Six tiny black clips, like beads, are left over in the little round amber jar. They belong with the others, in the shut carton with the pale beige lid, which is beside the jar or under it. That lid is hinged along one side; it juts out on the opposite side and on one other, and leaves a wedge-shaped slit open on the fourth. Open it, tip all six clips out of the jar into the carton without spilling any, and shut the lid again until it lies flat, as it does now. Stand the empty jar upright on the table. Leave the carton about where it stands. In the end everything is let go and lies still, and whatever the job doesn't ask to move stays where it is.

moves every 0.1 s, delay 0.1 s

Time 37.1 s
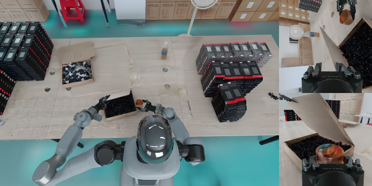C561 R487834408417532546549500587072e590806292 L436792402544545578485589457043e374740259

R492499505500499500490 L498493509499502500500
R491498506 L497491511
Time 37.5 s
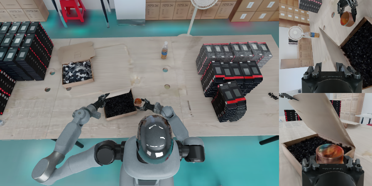C561 R485834410417532546548500588072e589806296 L435790405546546576484588456043e372739262

R493498504e502498510 L497493508500501500500
R493498505500499500490e503498512 L498494508
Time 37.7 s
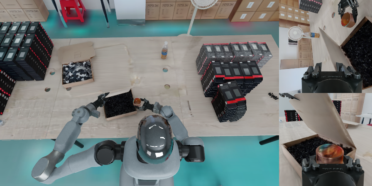C561 R483834410417531545548500588072e589806297 L435789406546547575484588455043e372739264

R494499504 L498494507500502500500
R497499503 L499496504
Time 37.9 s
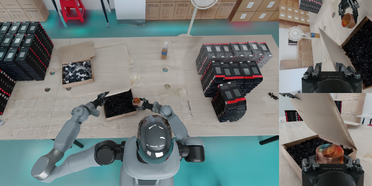C561 R482833411416532545547500588072e589805299 L434788408547547575484588455043e371739265

R497499500 L499497503
R498499500 L500498502
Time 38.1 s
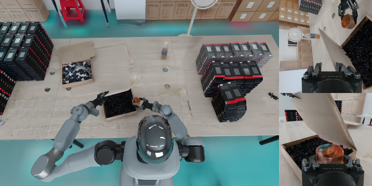C561 R482833412416532545547500588072e589805300 L434788408548547574483588455043e371738266

R499498500 L501498502
R499498500 L501498501
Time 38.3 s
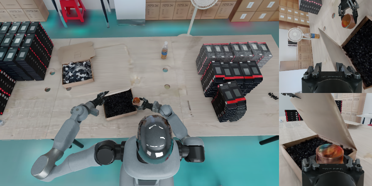C561 R482834412416532545547500588072e589805300 L434788408548547574483588455042e371738266

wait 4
R490498503502503500490
R480497506504505499490
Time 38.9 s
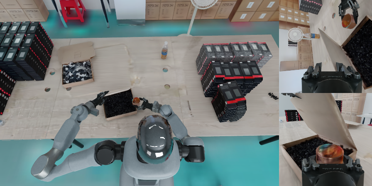C561 R481833412417532546548499588072e588806300 L434787409548547574483588455042e371738266

R471497505508504496490
R470497508512504493490e490501510
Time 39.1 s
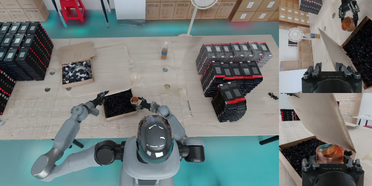C561 R477833414419532550551495586072e586806300 L434787409548547574483588455042e371738266

R469496509514504492490e492500515
R469498509514503491490
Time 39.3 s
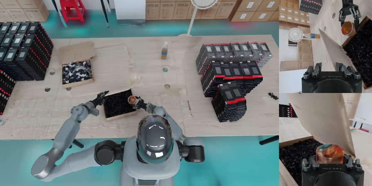C561 R472832417423531556554484583072e583807302 L434787409548547574483588455042e371738266

R480500504507501495490
R484501506506501495490
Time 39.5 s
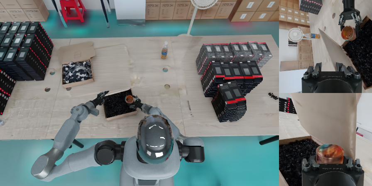C561 R466832418426530560554474580072e581807304 L434787409548547574483588456042e371738266

R487503511508503493490e497497518
R482501508507502494490e497496521
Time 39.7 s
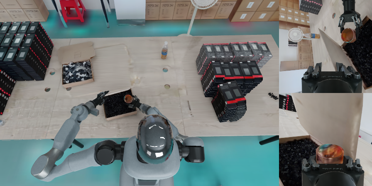C561 R464832420429530563555468577072e579807306 L434787409548547574483588456042e371738266

R489502504504500496490
R494502506503501496490
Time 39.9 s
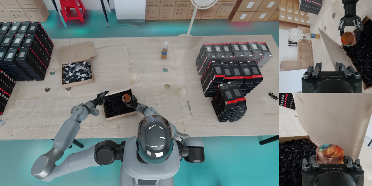C561 R461832421430530565554463575072e579806310 L434787409548547574483588456042e371738266

R494502507504502496490
R492500506504501497490e500496515
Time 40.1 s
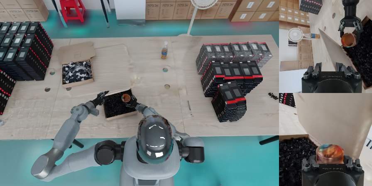C561 R460832423432530566554459574072e578806311 L434787409548547574483588456042e371738266

R493502505503501497490e503494517
R496502506503501496490
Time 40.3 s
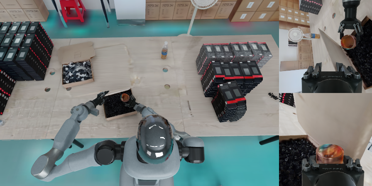C561 R458832424433530568554457572072e577805314 L434787409548547574483588456042e371738266

R496503506503501496490
R495501506503501497490
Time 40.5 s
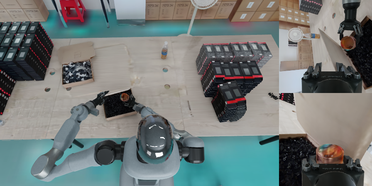C561 R457832425434530569553454571072e577804316 L434787409548547574483588456042e371738266

R496501504e502495512
R499501502513495487490e514488525
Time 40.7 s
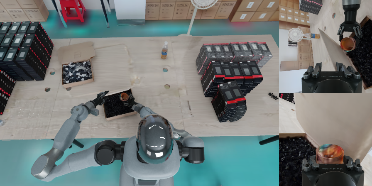C561 R456832426435530570553452570072e577804318 L434787409548547574483588456042e371738266

R502502501525489473490
R503503501529487469490
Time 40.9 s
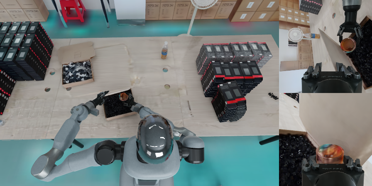C561 R456832426435530570543438565072e579801323 L434787409548547574483588456042e371738266

R501501500528486470490
R500501500528486470490
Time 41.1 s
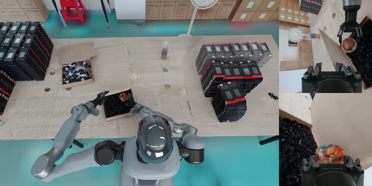C561 R456832426435529570521418553072e583797330 L434787409548547574483588456042e371738266

R501500501529487470490
R501500500529487470490
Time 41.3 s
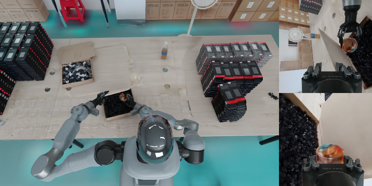C561 R456832427435529570497407536072e586792337 L434787409548547574483588456042e371738266

R502501500528487470490
R502500501528487470490
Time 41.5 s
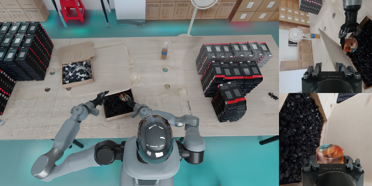C561 R456832426435529570473405515072e587786343 L434787409548547574483588456042e371738266

R501500501529487470490e500478523
R500500501529486470490e498481518
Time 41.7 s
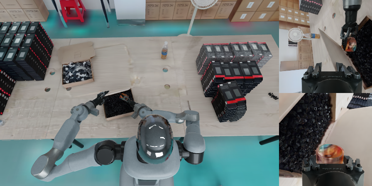C561 R456831427435529570453412492072e587781349 L434787409548547574483588456042e371738266

R499502500527487470490
R501500502516493482490
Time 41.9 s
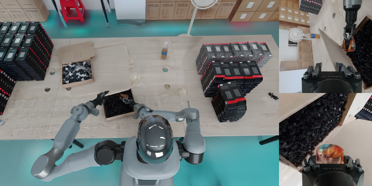C561 R456831426434529569437429470072e587777353 L434787409548547574483588456042e371738266

R500499501505498495490
Re501503497
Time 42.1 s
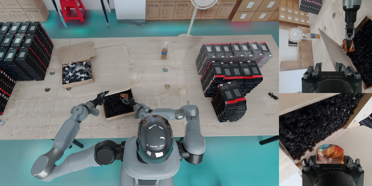C561 R456831427434530570431438462072e586774356 L434787409548547574483588456042e371738266

hold
hold
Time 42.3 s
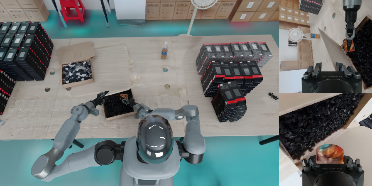C561 R455831426434529569432438461072e586774356 L434787409548547574483588456042e371738266

R502501501
R502501501
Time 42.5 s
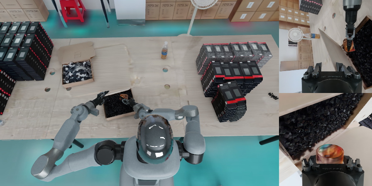C561 R455831426434529570432438461072e586774355 L434787409548547574483588456042e371738266

R502501501
hold
hold
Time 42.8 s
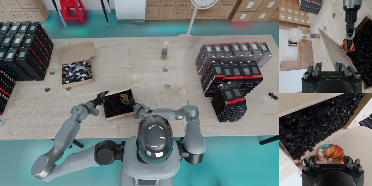C561 R456831426434529570431438461072e586775355 L434787409548547574483588456042e371738266

hold
R500500501485507516490
R500500501469513532490
R502500501464517538490
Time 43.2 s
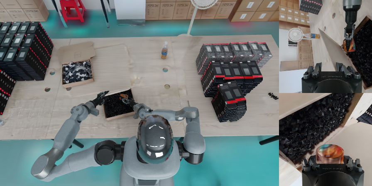C561 R455831426434530569441423476072e587779352 L434787409548547574483588456042e371738266

R503499502465518537490e497543452
R501500501465517538490e490541451
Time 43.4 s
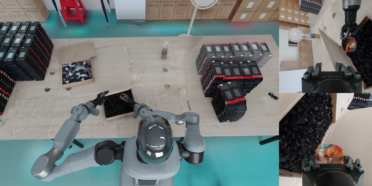C561 R456832427435530569462407504072e587786343 L434787409548547574483588456042e371738266

R499498500464517539490
R510498496474510526490
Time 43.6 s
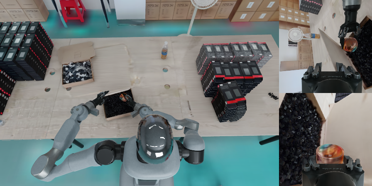C561 R456832426435530570491406532072e586794334 L434787409548547574483588456042e371738266

R520496492485503516490
R528497489488501512490 L501509492501498500500
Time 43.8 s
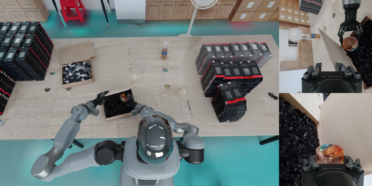C561 R458832425433530568509412547072e586797328 L434787409548547574483588456042e371738266

R530498487487500512490 L502518483502496500500
R528498484487500513490 L505529475501496499500
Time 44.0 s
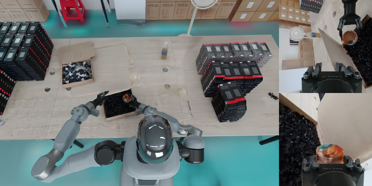C561 R464832423431531565516418555072e591798324 L434788407546545577484589457042e372739264

R530499485487500512490 L507529475501497499500
R528502483486500512490 L506531476501496500500
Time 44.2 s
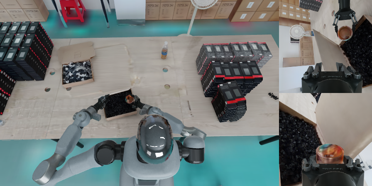C561 R470832419428530562523426563072e597797319 L434794403544544579485590458042e374741258

R529502485486500512490 L505531476501496500500
R528505483485500511490 L506532476500496499500
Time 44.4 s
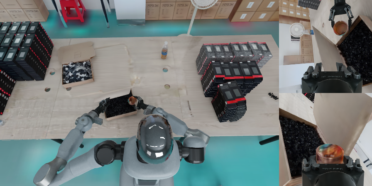C561 R476833416425530559529435570072e602797315 L435799398541543581486590459042e376742254

R528506483485500510490 L504533478501496499500
R527506483485500510490 L506533478501496500500
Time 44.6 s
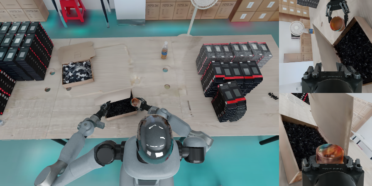C561 R481835412423531556534446577072e606796311 L436805394539541582487591460042e378742251

R527507483485500510490 L506533477501495500500
R527509484485501510490 L507533478501495499500
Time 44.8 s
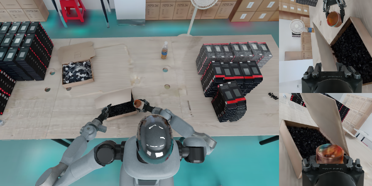C561 R487836409420531552537458582072e610795307 L437811390536540584488592462042e379743248

R526511483484501509490 L508534479501495499500
R526514483483500508490 L505535483502494500500
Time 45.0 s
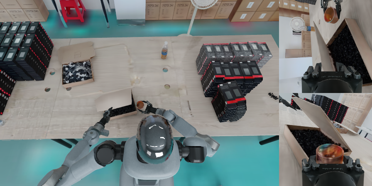C561 R492838405418531549540470586072e613793303 L438817386533539586490592463042e381746246

R526515484484500508490 L505536484502494500500
R525519486486501507490 L504537486501495500500
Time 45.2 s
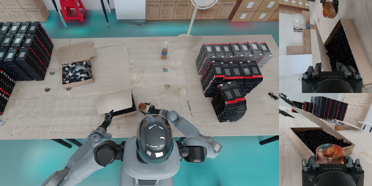C561 R497840401416531545541483589072e616792301 L439823383529537588491593465042e383749245

R524522486487500506490 L503537488501495500500
R521525487492500503490 L502538491502494500500
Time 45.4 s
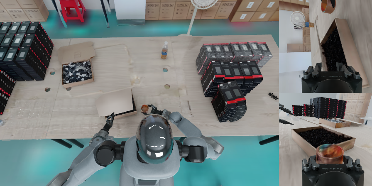C561 R501844398414531542542495591072e617791299 L440830381526535590492594466042e386754243

R519528490497501501490 L502540493502494500500
R511526492 L501538495501494501500
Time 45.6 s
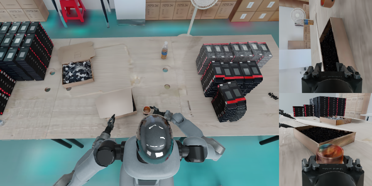C561 R505849396414531540542499591072e618790297 L441837379522533592494594468042e390760242

R506523495 L500535496501495501500
R500513498 L500527498501496500500
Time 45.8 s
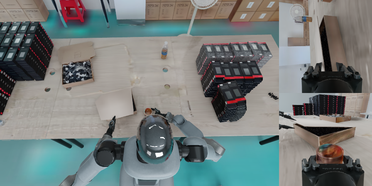C561 R508854394414531541543499590072e618791296 L441843379518532593494595469042e395766241

R498508498 L499522498501497501500
R497503499500500500530 L500514499
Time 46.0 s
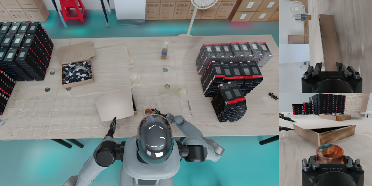C561 R508856394414531541543500590072e617791296 L441848378516531594495595470042e398769241

R497501499500500501530 L500511498
R498500499500500501525 L500506499
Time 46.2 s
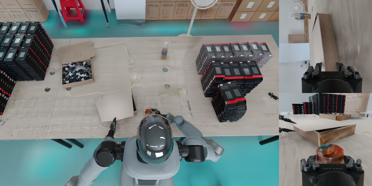C561 R508857394414531541543499590086e617792296 L441850378515530594494595470042e399771241

R498500499499500500508 L501503499
R505495496 L501499493
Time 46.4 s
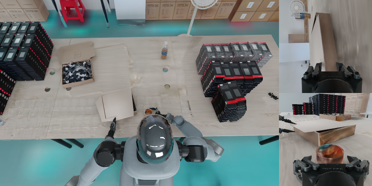C561 R508857394414531541543499590101e617792296 L440851378515530594494595470042e399771241

R512489493e509494490 L500496487
R518484491e514490487 L497494477
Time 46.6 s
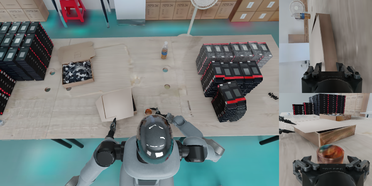C561 R509855393414531541543500590101e618791295 L441850377515530594495595470042e399770240

R517480491 L495494471
R509486494 L497498479
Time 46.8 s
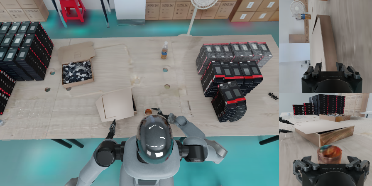C561 R513852392414532541543500590101e621789293 L440849372515530594495595470042e398767238

R507487495 L498495484
R507486494 L497490484
